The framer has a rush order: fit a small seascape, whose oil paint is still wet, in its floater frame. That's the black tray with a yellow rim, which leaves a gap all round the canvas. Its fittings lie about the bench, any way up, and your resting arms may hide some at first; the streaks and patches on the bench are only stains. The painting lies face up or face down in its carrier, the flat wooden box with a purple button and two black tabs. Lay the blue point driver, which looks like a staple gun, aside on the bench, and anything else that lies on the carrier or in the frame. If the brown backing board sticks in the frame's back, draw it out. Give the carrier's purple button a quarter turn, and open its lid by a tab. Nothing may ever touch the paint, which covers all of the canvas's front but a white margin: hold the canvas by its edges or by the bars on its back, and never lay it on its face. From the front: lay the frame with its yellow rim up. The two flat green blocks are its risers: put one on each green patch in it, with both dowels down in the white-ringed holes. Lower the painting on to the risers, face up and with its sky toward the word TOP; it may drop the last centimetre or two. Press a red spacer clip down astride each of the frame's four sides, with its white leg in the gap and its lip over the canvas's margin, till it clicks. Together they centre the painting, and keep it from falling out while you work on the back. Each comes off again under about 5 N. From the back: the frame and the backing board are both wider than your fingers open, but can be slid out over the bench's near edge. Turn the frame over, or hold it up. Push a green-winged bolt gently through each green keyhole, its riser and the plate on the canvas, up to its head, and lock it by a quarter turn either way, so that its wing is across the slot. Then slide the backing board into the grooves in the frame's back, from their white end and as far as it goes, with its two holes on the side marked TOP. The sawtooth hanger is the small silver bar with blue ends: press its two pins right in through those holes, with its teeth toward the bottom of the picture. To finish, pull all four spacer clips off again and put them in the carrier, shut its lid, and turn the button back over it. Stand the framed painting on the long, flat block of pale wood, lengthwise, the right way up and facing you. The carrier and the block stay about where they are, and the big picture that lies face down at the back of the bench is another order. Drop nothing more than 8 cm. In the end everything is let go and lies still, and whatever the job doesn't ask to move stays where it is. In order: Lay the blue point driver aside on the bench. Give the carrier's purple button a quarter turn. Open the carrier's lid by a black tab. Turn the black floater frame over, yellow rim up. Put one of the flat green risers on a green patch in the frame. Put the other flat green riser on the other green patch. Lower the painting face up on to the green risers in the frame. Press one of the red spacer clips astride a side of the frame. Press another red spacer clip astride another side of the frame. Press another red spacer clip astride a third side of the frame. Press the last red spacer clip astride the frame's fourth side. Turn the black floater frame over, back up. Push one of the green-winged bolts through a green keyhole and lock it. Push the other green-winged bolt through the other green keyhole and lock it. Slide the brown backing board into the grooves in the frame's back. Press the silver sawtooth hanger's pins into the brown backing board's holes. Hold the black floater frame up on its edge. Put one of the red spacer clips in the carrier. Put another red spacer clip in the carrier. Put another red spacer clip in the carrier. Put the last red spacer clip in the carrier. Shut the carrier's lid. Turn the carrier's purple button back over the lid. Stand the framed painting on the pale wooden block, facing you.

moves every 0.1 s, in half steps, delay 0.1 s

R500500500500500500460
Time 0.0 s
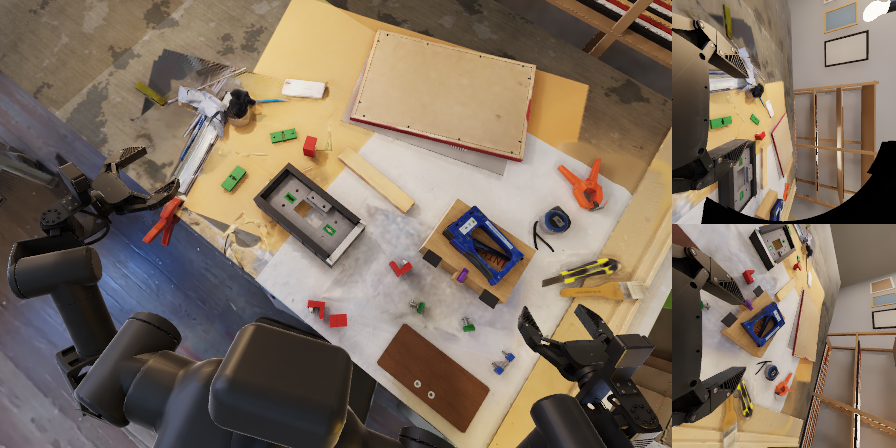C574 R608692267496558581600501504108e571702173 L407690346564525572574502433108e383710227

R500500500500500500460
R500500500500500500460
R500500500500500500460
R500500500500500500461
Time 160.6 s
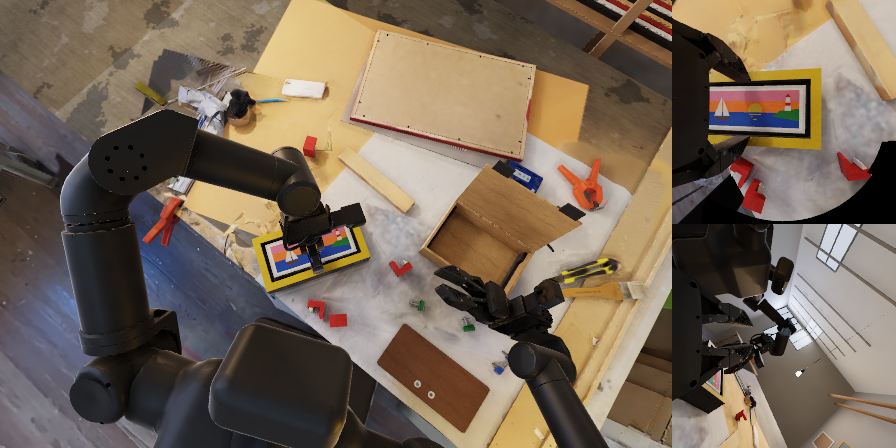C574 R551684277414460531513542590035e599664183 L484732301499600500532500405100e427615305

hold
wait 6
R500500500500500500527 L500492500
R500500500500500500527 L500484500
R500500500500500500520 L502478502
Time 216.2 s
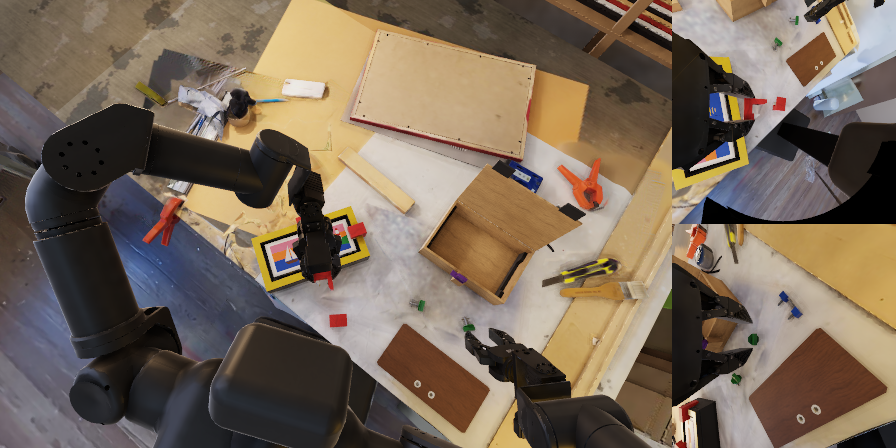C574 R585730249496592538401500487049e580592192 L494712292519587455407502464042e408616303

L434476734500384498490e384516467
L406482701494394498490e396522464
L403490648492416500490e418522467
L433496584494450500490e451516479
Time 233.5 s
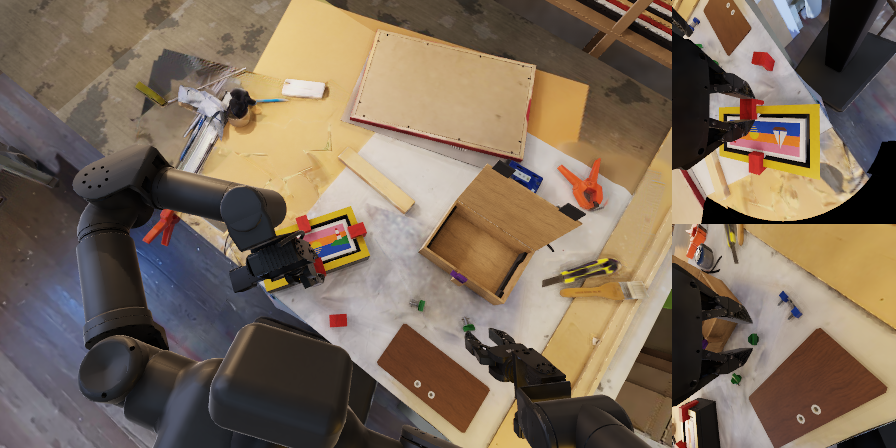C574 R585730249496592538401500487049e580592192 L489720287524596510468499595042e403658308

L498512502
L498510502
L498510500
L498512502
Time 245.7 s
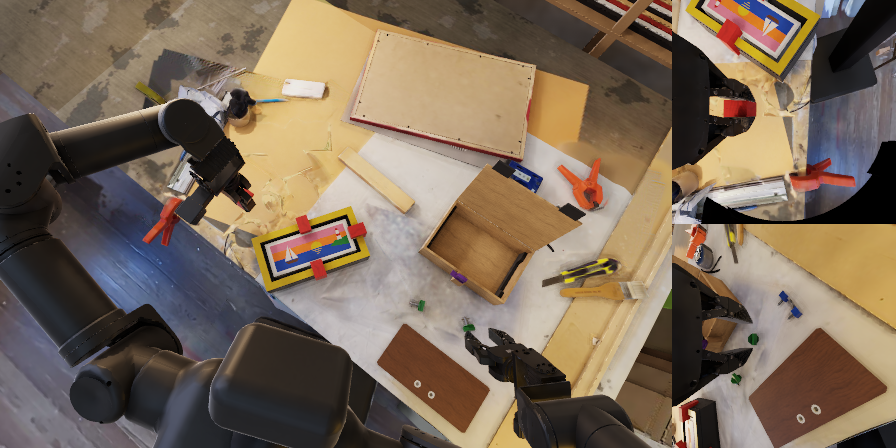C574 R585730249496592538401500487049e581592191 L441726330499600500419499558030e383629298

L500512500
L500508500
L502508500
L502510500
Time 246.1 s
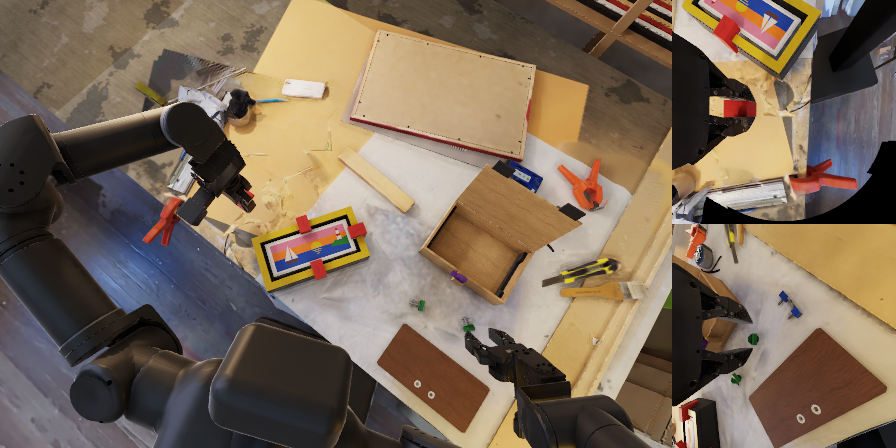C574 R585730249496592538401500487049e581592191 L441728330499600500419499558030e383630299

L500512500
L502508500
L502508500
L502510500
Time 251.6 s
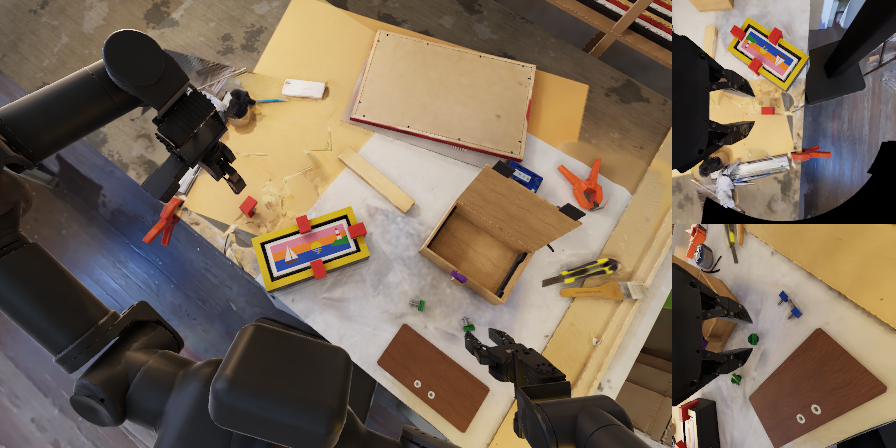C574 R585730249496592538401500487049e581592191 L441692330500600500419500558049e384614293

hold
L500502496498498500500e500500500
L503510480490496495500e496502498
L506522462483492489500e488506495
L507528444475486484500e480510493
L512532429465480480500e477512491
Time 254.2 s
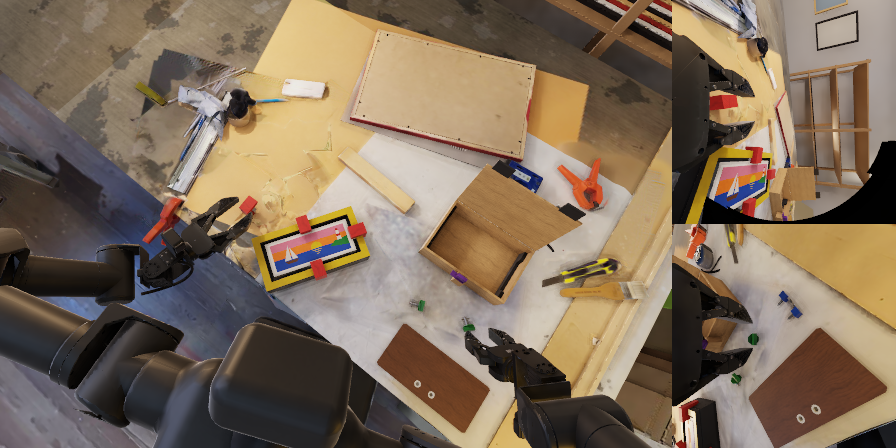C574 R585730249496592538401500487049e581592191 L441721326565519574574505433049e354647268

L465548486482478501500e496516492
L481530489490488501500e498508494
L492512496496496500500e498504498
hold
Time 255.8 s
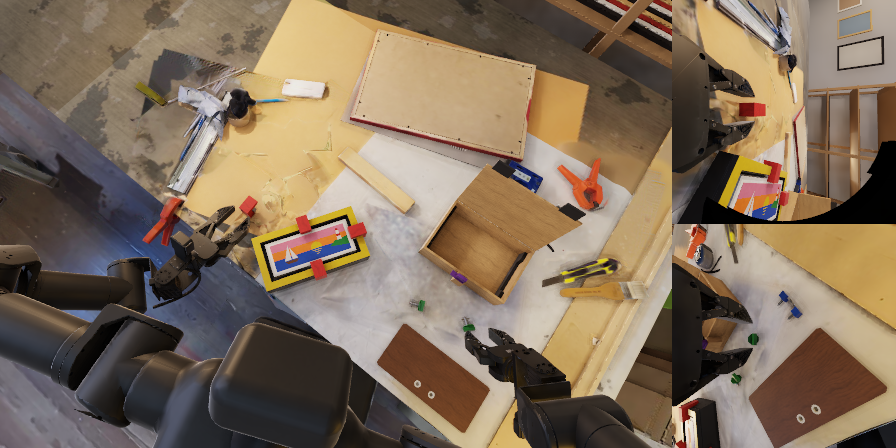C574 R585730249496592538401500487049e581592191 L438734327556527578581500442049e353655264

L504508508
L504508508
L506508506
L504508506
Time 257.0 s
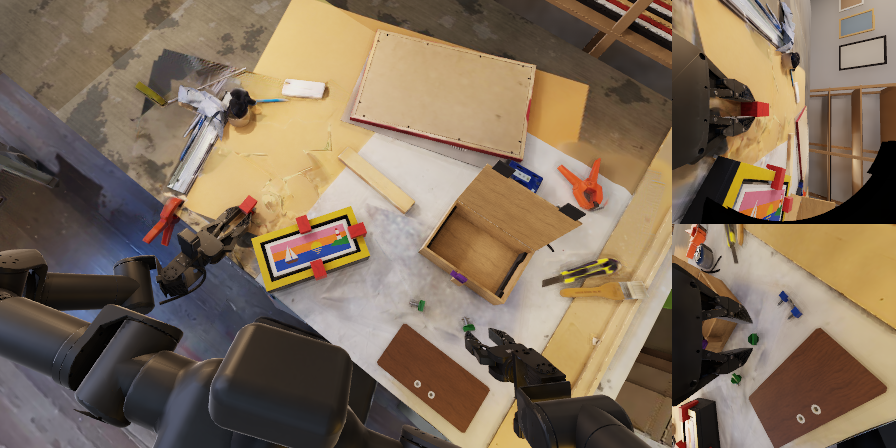C574 R585730249496592538401500487049e581592191 L440738330557528578581500441029e353660263

hold
hold
hold
hold
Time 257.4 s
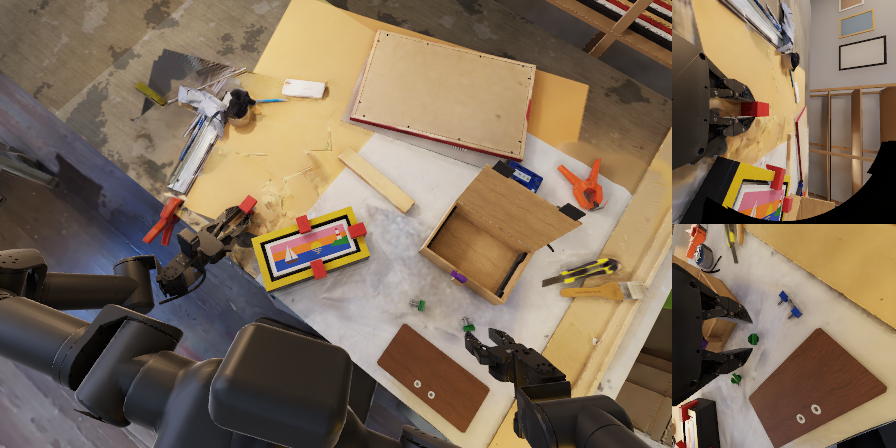C574 R585730249496592538401500487049e581592191 L440737330556528578581500442029e353659263

L500486500
L500474500
L500460500
L500450500
L500468498
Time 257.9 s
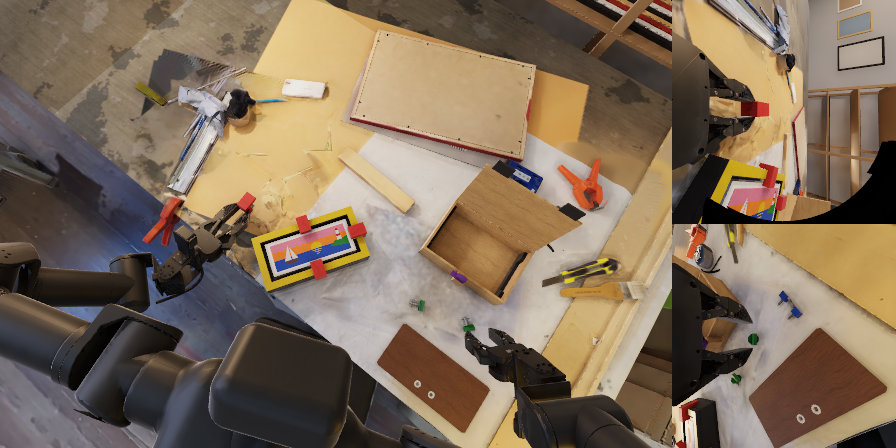C574 R585730249496592538401500487049e581592191 L440730330556528578581500442029e353654265

L500492498
hold
hold
L508494498502504500490e500498500
L530474498510514499490e502496504
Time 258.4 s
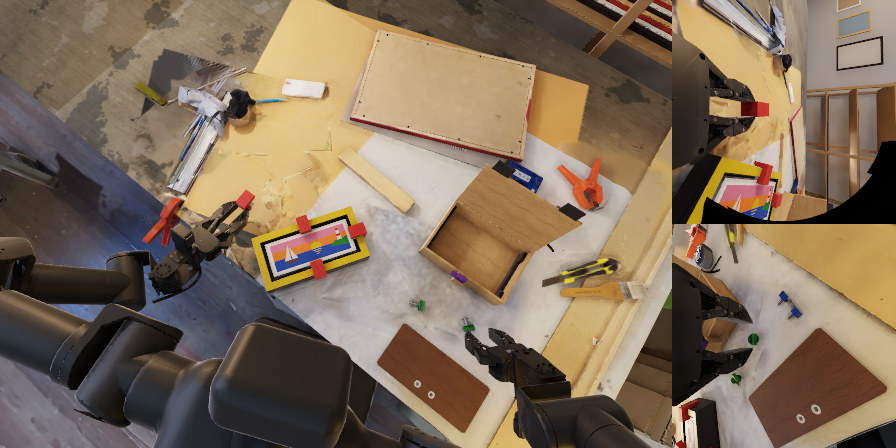C574 R585730249496592538401500487049e581592191 L440728330557527578581500441029e353650266

L558444494520528497490e504492508
L581422483528540498490e505486512
L596406468536552498490e505482514
L606402444542562503490e507480516
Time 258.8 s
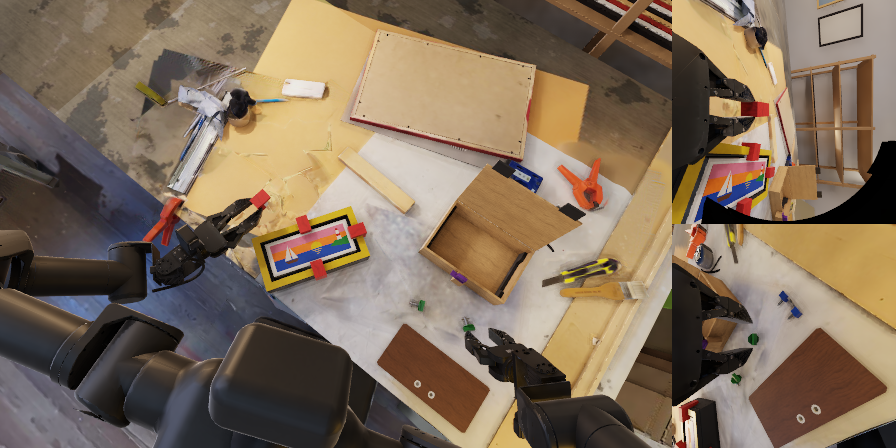C574 R585730249496592538401500487049e581592191 L457713325578512561560512421029e354648268

L603408424550566507490e509478521
L596420406556572509490e513478523
L579444391557574515490e515476525
L555472387559572522490e515474525
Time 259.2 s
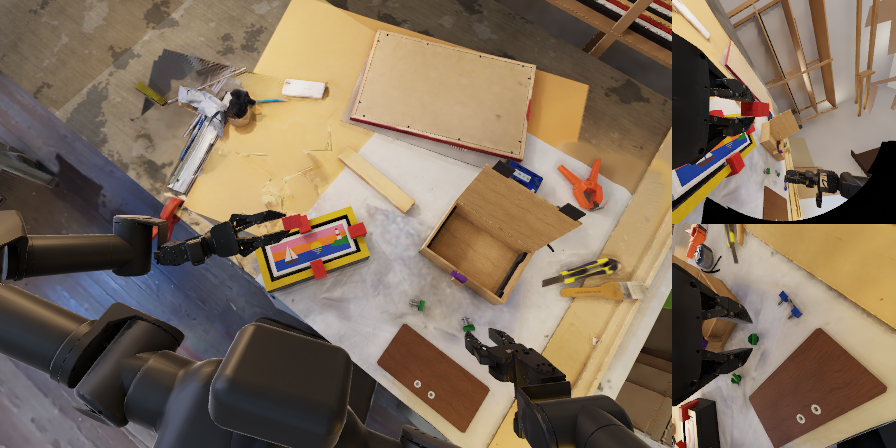C574 R585730249496592538401500487049e581592191 L477698304599505515511549413029e357644273

L534500394562572528490e515474523
L515522415564566530490e517476525
L497538442564558530490e517478523
L486546465560552530490e517480523
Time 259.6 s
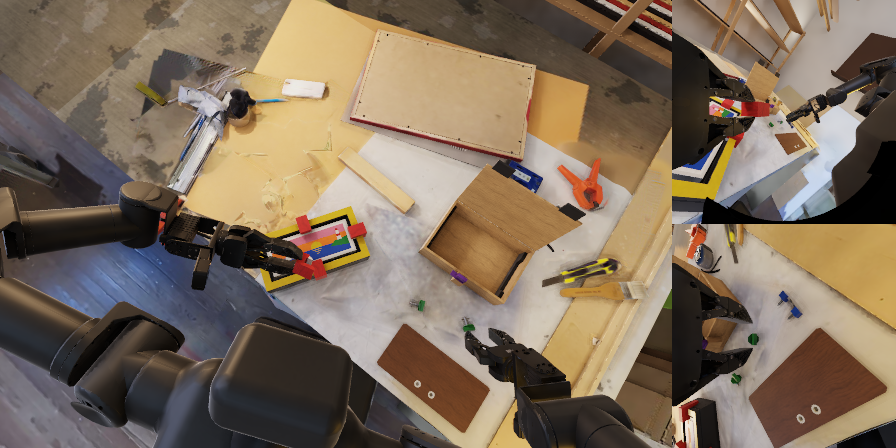C574 R585730249496592538401500487049e581592191 L480703284591531473460578452029e360639277

L483546491556544527490e517482521
L481540511551534525490e515486517
L483532521543526521490e511488513
L489520519531518514490e509490511
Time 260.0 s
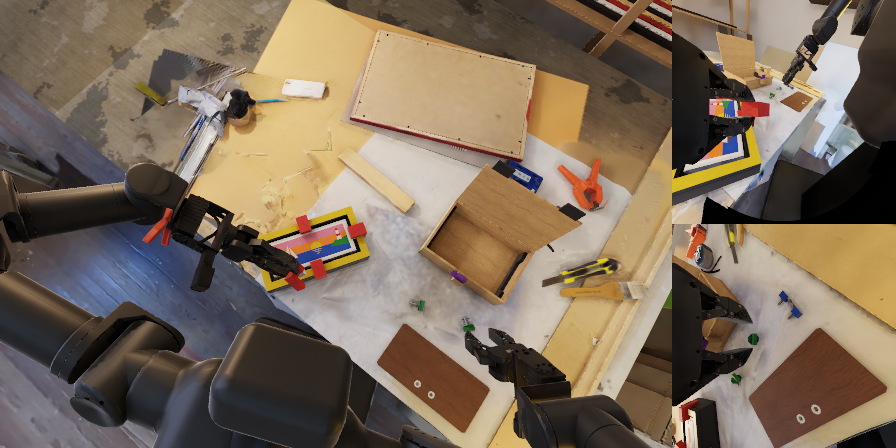C574 R585730249496592538401500487049e581592191 L476712284574559467437578496029e362636281

L495510514518510507490e506494506
L498504506508504502490e502498502
hold
hold
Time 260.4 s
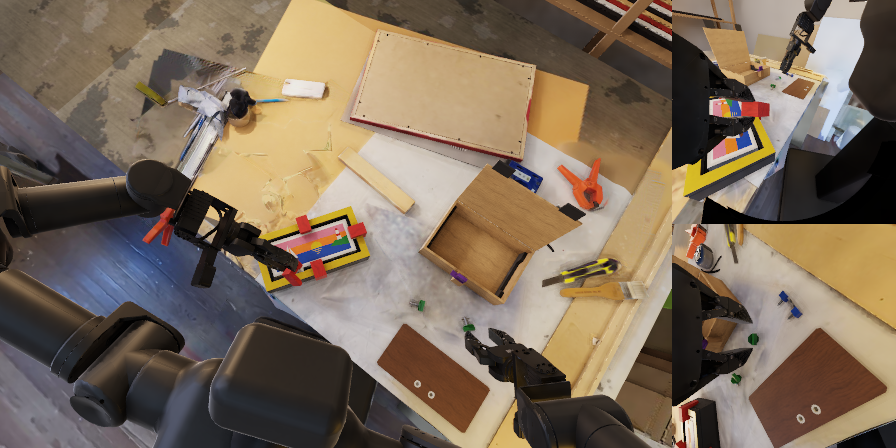C574 R585730249496592538401500487049e581592191 L475713286571563469435576505029e363635282

hold
hold
L497498484510514505490e504492504
L481492449533546512490e511480509
L456490431565578524490e517464511
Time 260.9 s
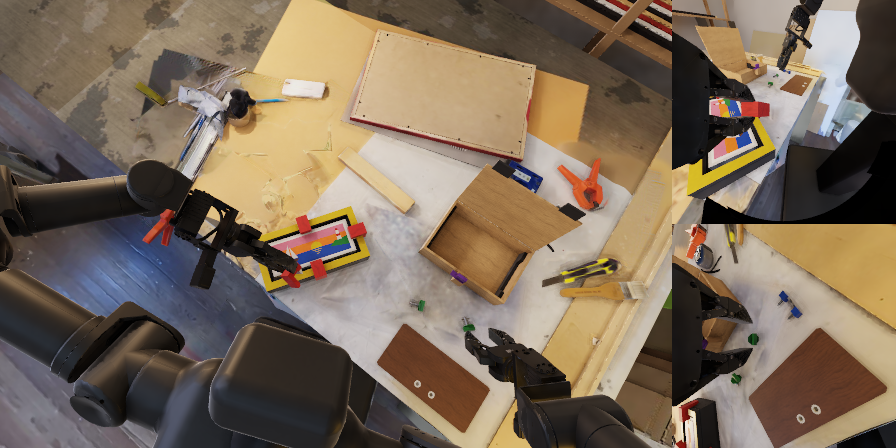C574 R585730249496592538401500487049e581592191 L473714281563570466433571523029e365632282

L432494462592594532490e519454509
L429490520604590532490e522452507
L446480561599572526490e518458505
L475476555565546514490e512474501
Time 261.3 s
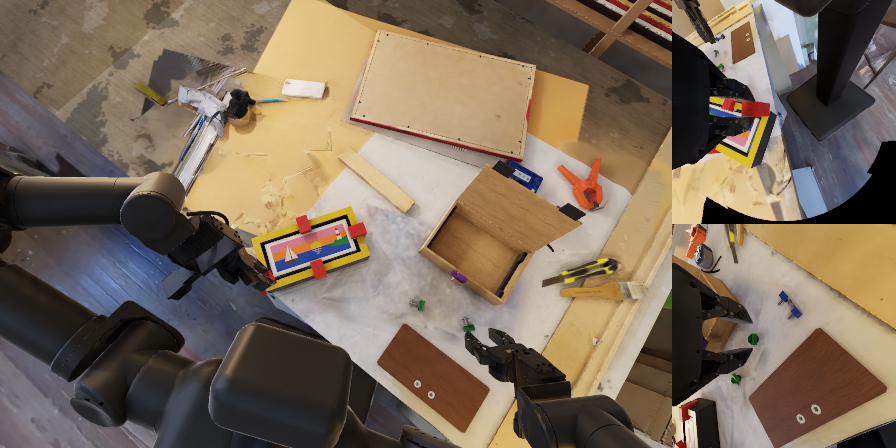C574 R585730249496592538401500487049e581592191 L458713283528596500460512591029e368625284

L495486522526518506490e506488500
L500496504506504500490
hold
hold
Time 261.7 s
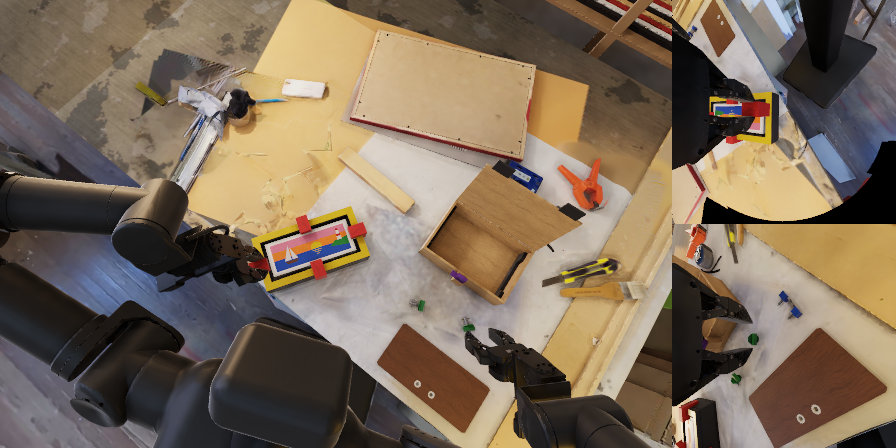C574 R585730249496592538401500487049e581592191 L457711286526596509467500594029e369623284

hold
hold
L500504500
L500508500
L502512498
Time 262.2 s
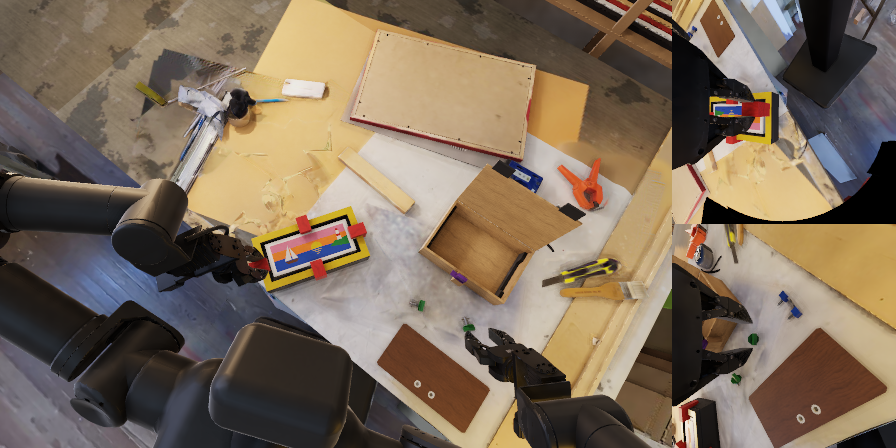C574 R585730249496592538401500487049e581592191 L457712287526596509468500595029e369624284

L502510498500500498490
L500510498e494512498
L500510498
L500510500500498498490
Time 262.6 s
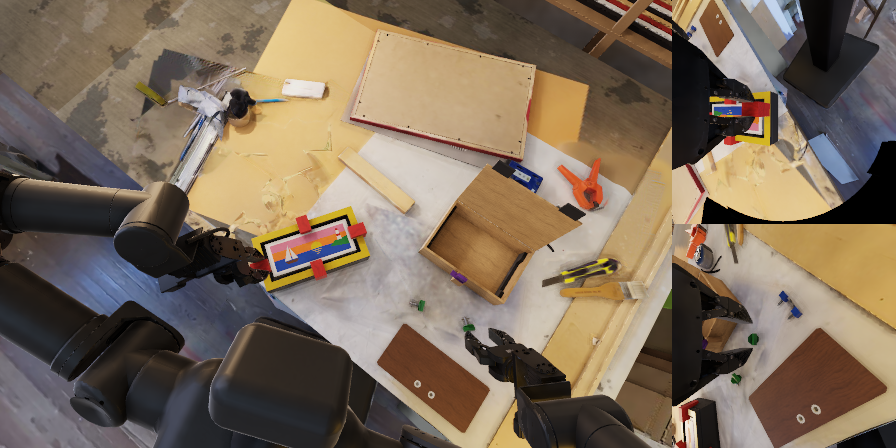C574 R585730249496592538401500487049e581592191 L457714286527596509468500595029e368625284

L500508500
L500510498
L500510500
L500512498500500498490
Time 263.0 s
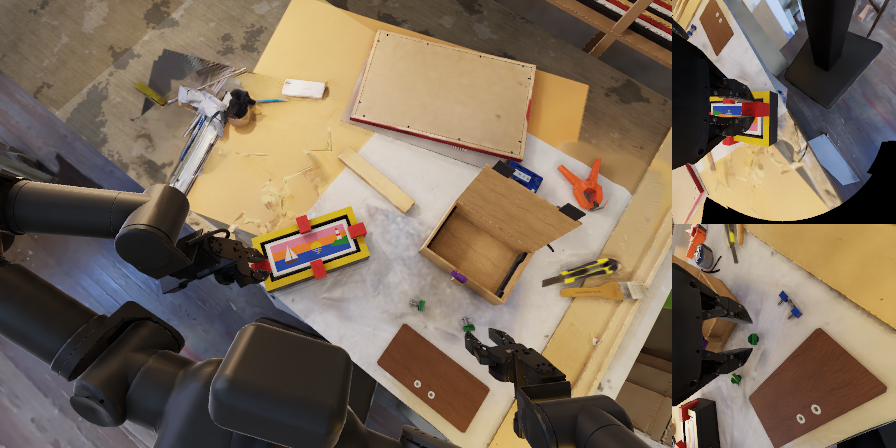C574 R585730249496592538401500487049e581592191 L458716287528595510467500594029e368627284

L500508498
L500508496
L500510500
L500512498500500498490
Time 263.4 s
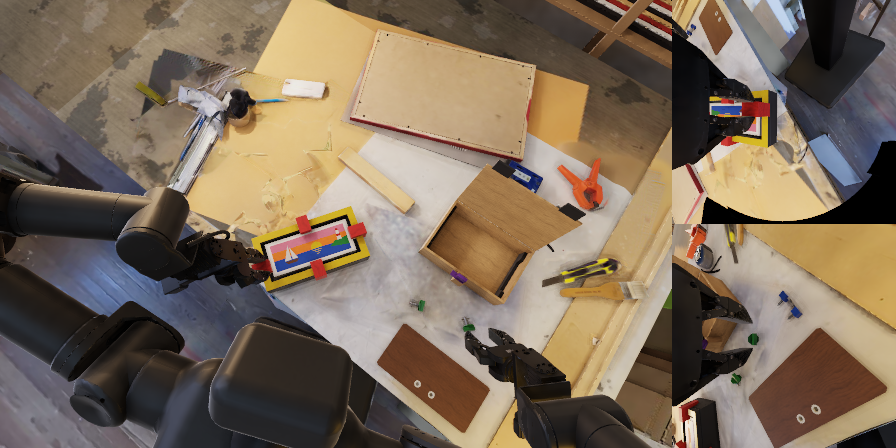C574 R585730249496592538401500487049e581592191 L458717287529595510467500594029e367628284

L500510498
L500510498
L500510500
L500512498
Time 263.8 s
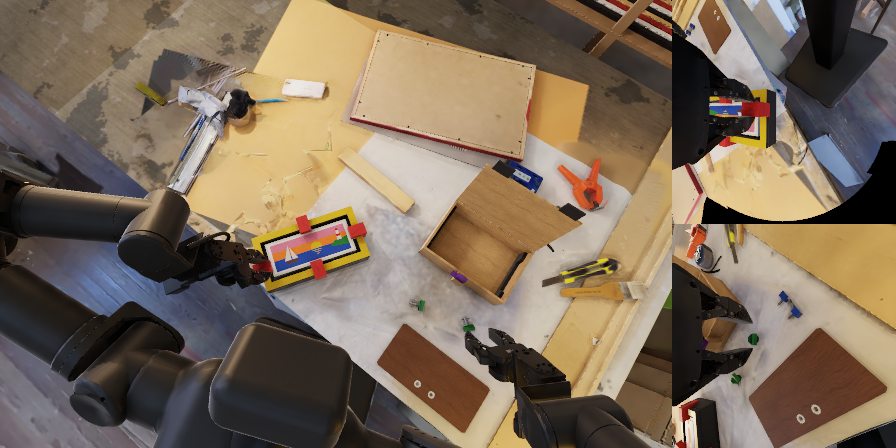C574 R585730249496592538401500487049e581592191 L458719287530595511467500594029e367630284

L500508498
L500508498
L502510500
L502510498
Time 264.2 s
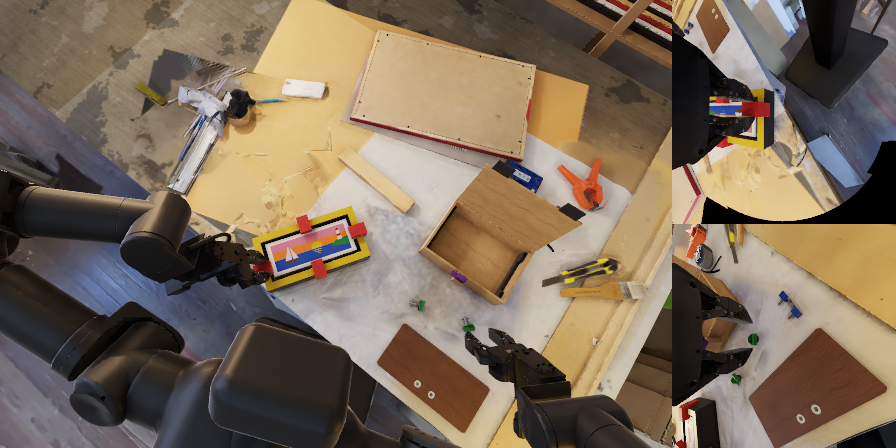C574 R585730249496592538401500487049e581592191 L458721287530595511467500594029e367630284

L500510498
L500510500
L500508500
L500508500e498510502
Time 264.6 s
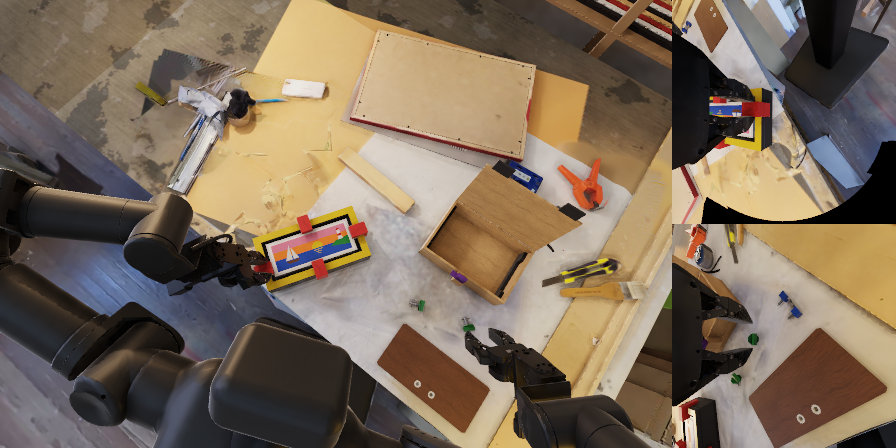C574 R585730249496592538401500487049e581592191 L458723286530595511467500594029e367631285

L500512500
L498512500
L498510500
L500500500
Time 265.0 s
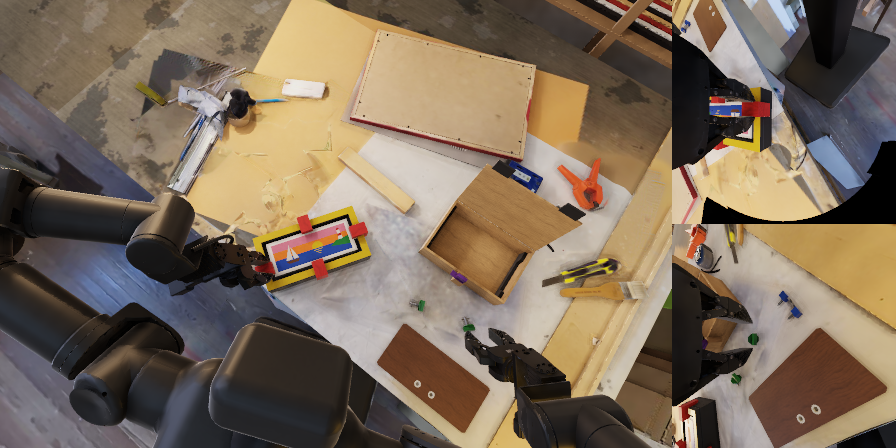C574 R585730249496592538401500487049e581592191 L458724287530595511467500595029e367632286

L500500500
hold
hold
hold
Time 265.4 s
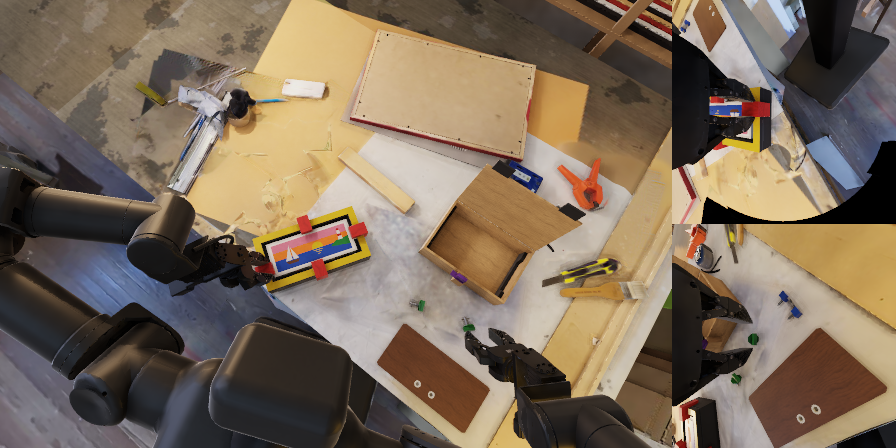C574 R585730249496592538401500487049e581592191 L458724286530595510467500594029e367632286

L500502502
L500504502
L498504502
L498504502502498498490
L498506502
L498506500
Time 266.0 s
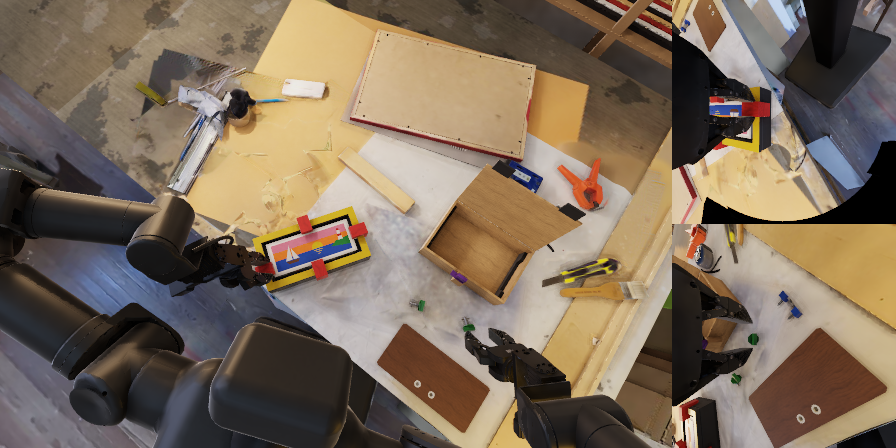C574 R585730249496592538401500487049e581592191 L458725286531594511467500594029e367633285

L498508500
L498508500
L498508500
L498508500
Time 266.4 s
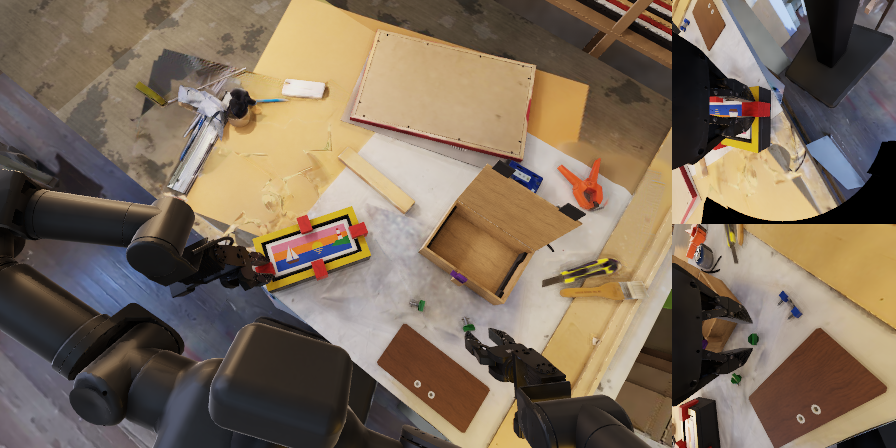C574 R585730249496592538401500487049e581592191 L458725287531594512467499594030e367634285

L498508500
L500500500
hold
hold
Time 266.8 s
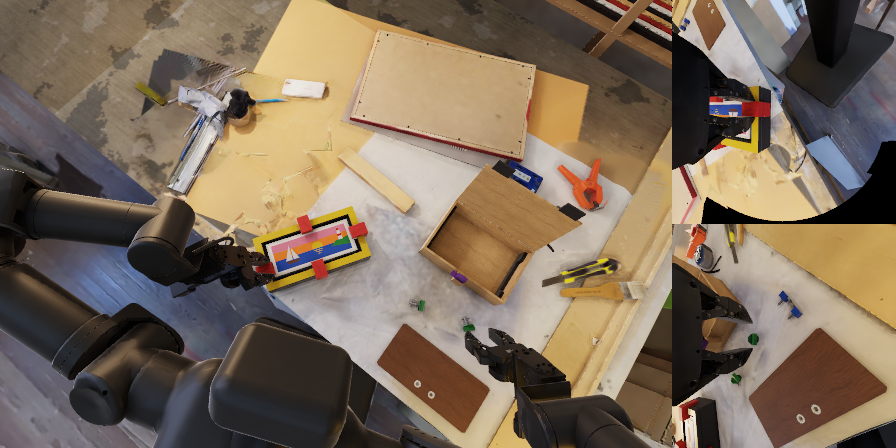C574 R585730249496592538401500487049e581592191 L459726287531594512467499594029e366635284

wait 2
L480500493
L459500485
L453500481
L453500479
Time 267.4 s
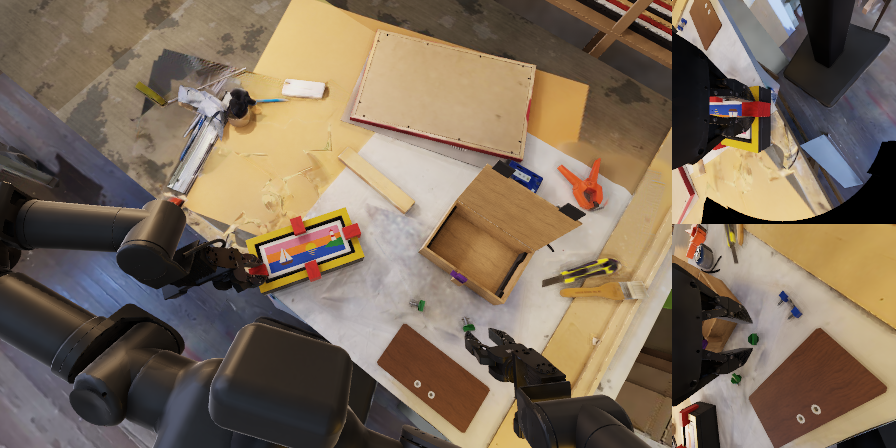C574 R585730249496592538401500487049e581592191 L452726285530594512466499594029e360640278

L457500481
L465500484
L473500488
L484500493
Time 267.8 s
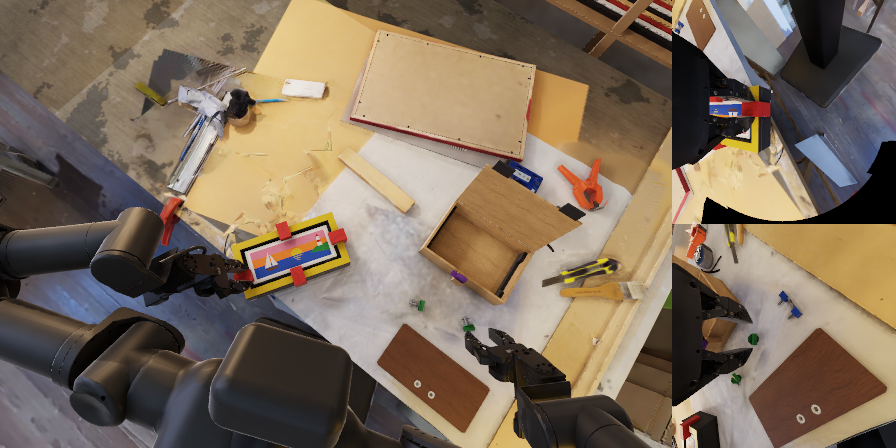C574 R585730249496592538401500487049e581592191 L445726282531594512466499594029e354650268

L486500493
L484500493
L486500493
L488500495
